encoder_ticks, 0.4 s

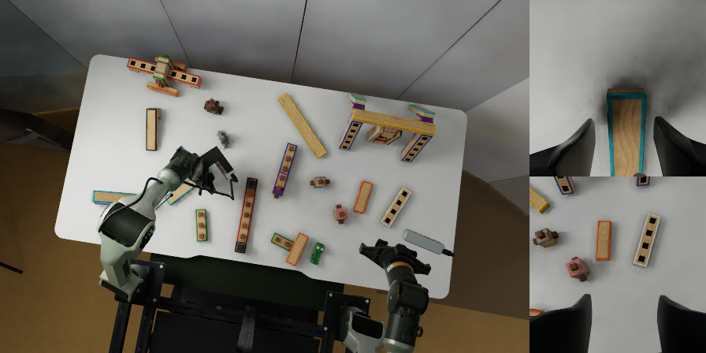R joints -8 52 -38 0 52 0, 216 -335 239, 44 -4 -90, -13 -99 -2, 46. L joints -20 116 -61 -2 38 24, 324 191 23, 1 0 -100, -67 -75 0, 49. Camera 210 -23 1295, 11 2 -99, 18 -98 0
1953,2645,1615,2052,2642,2046,46,1815,3371,1351,2028,2475,2321,49

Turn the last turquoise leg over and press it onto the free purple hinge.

1953,2645,1615,2052,2642,2046,47,1813,3379,1361,2027,2466,2325,48
